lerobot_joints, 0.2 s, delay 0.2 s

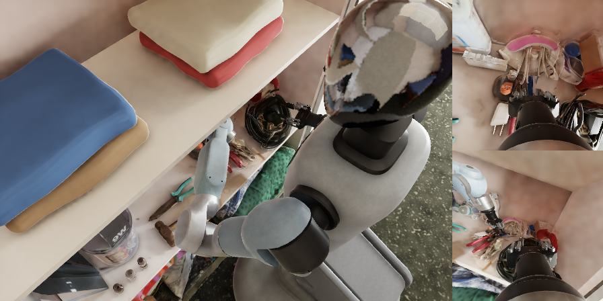R joints -88 7 -14 123 25 23 60, 351 -317 170, 97 8 -24, 16 -92 35, 42. L joints 21 -81 30 -81 -98 29 -59, 528 -131 36, 41 -34 -85, -9 -94 33, 37. Camera -46 445 1124, 37 -42 -83, -75 -66 0
{"right_j1.pos": -88.4, "right_j2.pos": 7.0, "right_j3.pos": -14.0, "right_j4.pos": 123.5, "right_j5.pos": 24.7, "right_j6.pos": 23.4, "right_j7.pos": 60.2, "right_grip.pos": 40, "left_j1.pos": 20.7, "left_j2.pos": -81.2, "left_j3.pos": 29.6, "left_j4.pos": -81.0, "left_j5.pos": -98.3, "left_j6.pos": 29.3, "left_j7.pos": -58.6, "left_grip.pos": 36}

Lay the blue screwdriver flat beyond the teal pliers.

{"right_j1.pos": -88.4, "right_j2.pos": 7.0, "right_j3.pos": -14.0, "right_j4.pos": 123.5, "right_j5.pos": 24.7, "right_j6.pos": 23.4, "right_j7.pos": 60.2, "right_grip.pos": 40, "left_j1.pos": 18.8, "left_j2.pos": -81.4, "left_j3.pos": 32.6, "left_j4.pos": -78.3, "left_j5.pos": -99.3, "left_j6.pos": 27.3, "left_j7.pos": -56.6, "left_grip.pos": 37}
